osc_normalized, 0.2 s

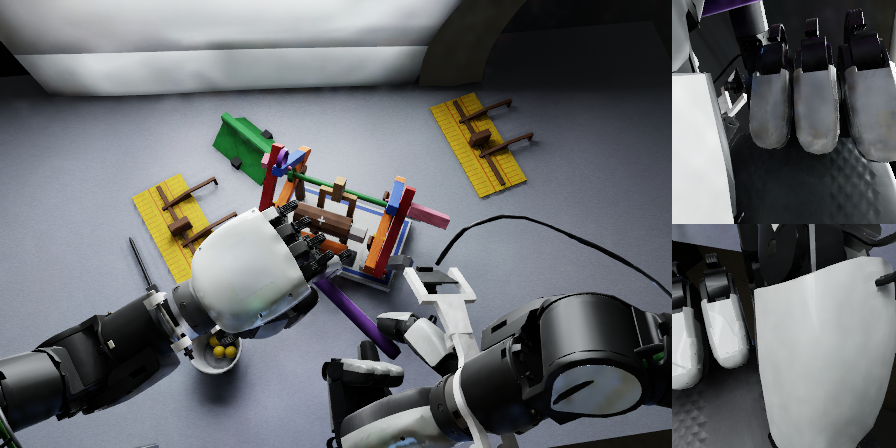R 283 -8 184, 66 6 -75, 59 -66 47, 12, tips 23 92 79, 27 57 84, 23 74 8, 40 72 -2, 58 70 -13. L 343 46 179, -15 -74 -65, 51 -62 59, 21, tips 34 -95 69, 36 -52 76, 15 -76 6, 30 -74 -6, 46 -72 -18. Camera 166 40 744, 40 -2 -92, -6 -100 0

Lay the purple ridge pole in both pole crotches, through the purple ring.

[-0.002, 0.003, 0.000, 0.000, 0.000, 0.000, 1.00, 0.000, 0.000, 0.000, 0.000, 0.000, 0.000, 0.000, 0.000, 0.000, 0.000, 0.000, 0.000, 0.000, 0.000, 0.000, -0.002, 0.000, 0.004, -0.008, 0.000, 0.001, 1.00, 0.000, 0.027, -0.007, -0.002, -0.024, -0.009, 0.000, 0.000, 0.000, 0.000, 0.000, 0.000, 0.000, 0.000, 0.000]
